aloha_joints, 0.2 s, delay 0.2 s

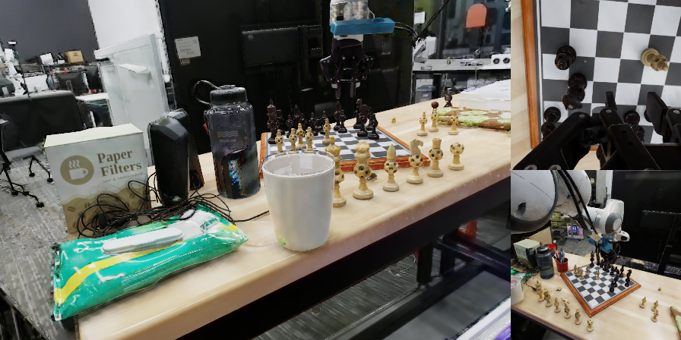R joints -2 6 -7 -112 4 121 18, 586 -79 148, 3 3 -100, 48 87 4, 36. Camera -72 584 266, 83 -46 -33, -51 -85 -9
[-0.028, 0.109, -0.123, -1.959, 0.063, 2.113, 0.321, 0.40]

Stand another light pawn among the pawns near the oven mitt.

[0.031, 0.151, -0.084, -1.915, 0.022, 2.082, 0.462, 0.40]
